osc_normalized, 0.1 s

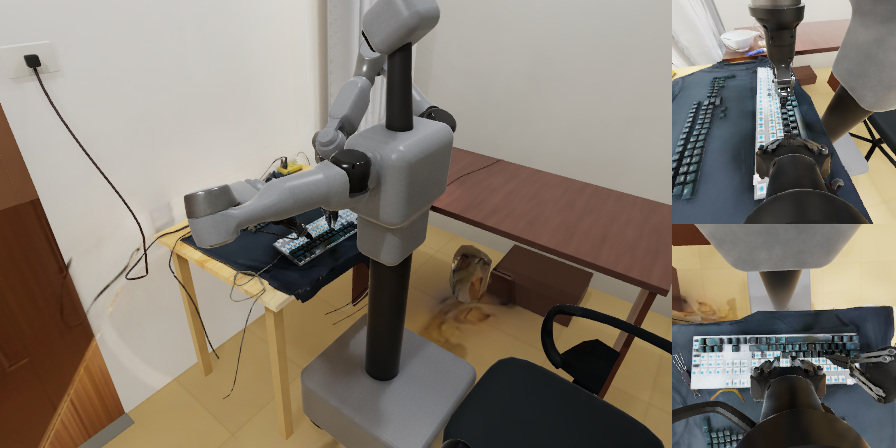R 237 -4 43, 1 0 -100, 5 100 0, 20. L 240 93 35, -12 -64 -76, -98 19 -1, 0. Camera -585 946 831, 55 -65 -53, -76 -65 0

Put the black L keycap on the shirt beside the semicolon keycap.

[-0.005, 0.000, -0.016, 0.001, 0.005, -0.002, 0.57, 0.000, 0.000, 0.000, 0.000, 0.000, 0.000, 1.00]
